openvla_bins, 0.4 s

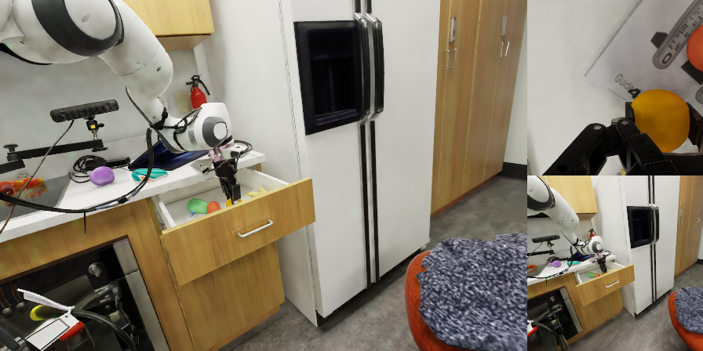R -105 102 898, 16 94 31, -47 -20 86, 47. Camera 389, -15 -94 -32

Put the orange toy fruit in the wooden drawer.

130 138 132 127 126 129 18
